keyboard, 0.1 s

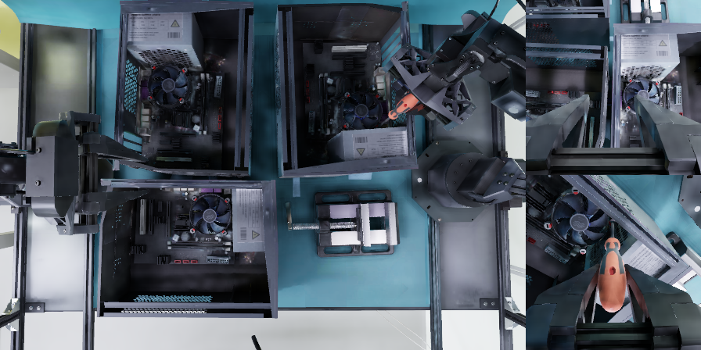R 277 598 160, -1 99 -10, 69 -7 -72, 21. L -173 477 20, 71 71 1, 1 -1 -100, 41. Camera 830, 2 100 5, 100 -2 0

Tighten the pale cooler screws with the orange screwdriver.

R> a1 r4 q1 x21
